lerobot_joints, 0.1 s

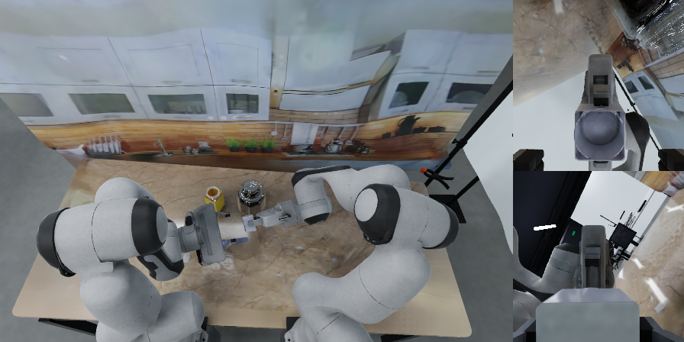R joints -57 28 56 -148 64 106 -53, 332 -13 205, -26 97 0, 49 13 -86, 54. L joints 14 5 -6 -167 -97 92 67, 311 57 206, 26 -96 0, 84 23 50, 78. Camera -117 -39 1191, 56 0 -83, 0 -100 0
{"right_j1.pos": -56.8, "right_j2.pos": 28.4, "right_j3.pos": 55.7, "right_j4.pos": -147.9, "right_j5.pos": 64.3, "right_j6.pos": 105.8, "right_j7.pos": -52.6, "right_grip.pos": 69, "left_j1.pos": 13.6, "left_j2.pos": 4.6, "left_j3.pos": -6.0, "left_j4.pos": -166.9, "left_j5.pos": -97.3, "left_j6.pos": 91.5, "left_j7.pos": 66.5, "left_grip.pos": 100}

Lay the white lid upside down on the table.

{"right_j1.pos": -56.9, "right_j2.pos": 28.3, "right_j3.pos": 55.7, "right_j4.pos": -148.0, "right_j5.pos": 64.2, "right_j6.pos": 105.6, "right_j7.pos": -52.1, "right_grip.pos": 62, "left_j1.pos": 10.4, "left_j2.pos": 5.0, "left_j3.pos": -9.3, "left_j4.pos": -166.2, "left_j5.pos": -103.6, "left_j6.pos": 93.0, "left_j7.pos": 66.5, "left_grip.pos": 100}
